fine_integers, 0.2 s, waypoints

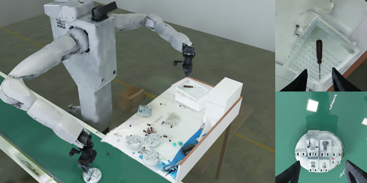R 371 -497 62, 0 1 -100, -27 96 1, 66. L 492 464 231, -1 1 -100, -44 90 1, 37. Camera 1230 -1276 1348, -46 68 -56, 83 56 0
37131,-49692,6233,-4269,31105,109,6642,49203,46445,23115,7144,-30548,-129,3713

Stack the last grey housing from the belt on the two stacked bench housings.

37227,-49781,6008,-4274,31060,73,6704,49199,46452,23107,7142,-30542,-132,3756
